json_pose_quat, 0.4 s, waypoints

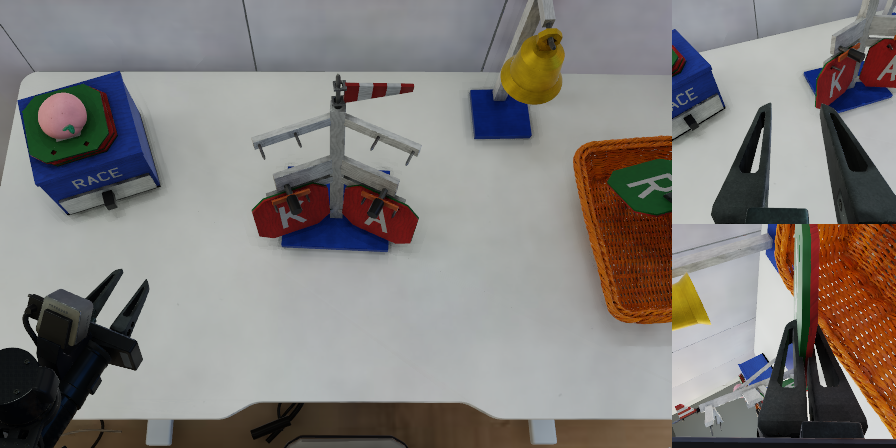R 414 -453 151, 75 40 -53, -50 -17 -85, 6. L 263 262 274, 89 -37 -26, -38 -93 0, 33. Camera 39 25 1035, 36 0 -93, -1 -100 0
{"right": {"position": [0.414, -0.453, 0.151], "rotation": [0.427, -0.728, 0.483, -0.233], "gripper": 0.006}, "left": {"position": [0.263, 0.262, 0.274], "rotation": [0.118, 0.779, -0.153, 0.597], "gripper": 0.033}}

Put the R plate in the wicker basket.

{"right": {"position": [0.415, -0.463, 0.084], "rotation": [0.432, -0.713, 0.509, -0.216], "gripper": 0.000}, "left": {"gripper": 0.034}}
